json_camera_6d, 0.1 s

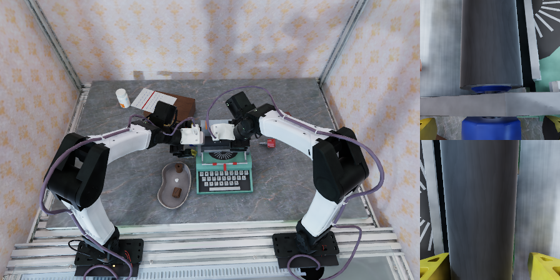R 85 -4 915, -21 23 95, -4 -97 23, 51. L -59 5 918, 62 15 77, 1 98 -20, 69. Camera 866, 1 -56 -83
{"right": {"position": [0.085, -0.004, 0.915], "rotation": [-0.977, -0.011, -0.214, -0.040, -0.972, 0.231], "gripper": 0.051}, "left": {"position": [-0.059, 0.005, 0.918], "rotation": [0.788, -0.129, -0.602, 0.008, 0.980, -0.199], "gripper": 0.069}}

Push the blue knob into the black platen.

{"right": {"position": [0.108, -0.023, 0.859], "rotation": [-0.976, -0.041, -0.214, -0.019, -0.963, 0.269], "gripper": 0.057}, "left": {"position": [-0.072, 0.004, 0.906], "rotation": [0.790, -0.131, -0.599, 0.009, 0.979, -0.204], "gripper": 0.070}}
